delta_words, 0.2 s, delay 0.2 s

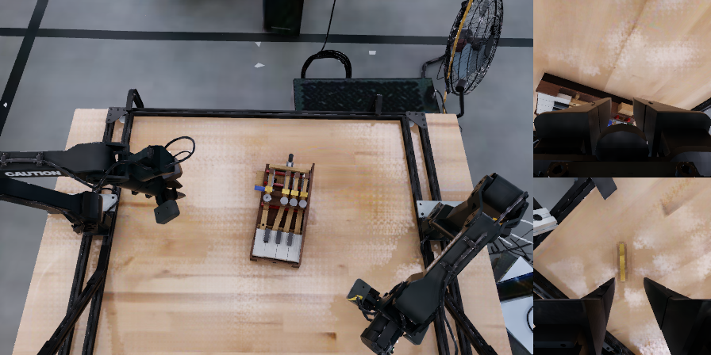R 290 987 94, 0 100 0, -83 0 56, 40. L -196 883 368, 48 86 16, -35 2 94, 21. Camera 1040, 2 91 42, 100 -2 0

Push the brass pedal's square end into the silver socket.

R down 6 tipaway 0 close 1 L right 0 tipaway 0 close 1
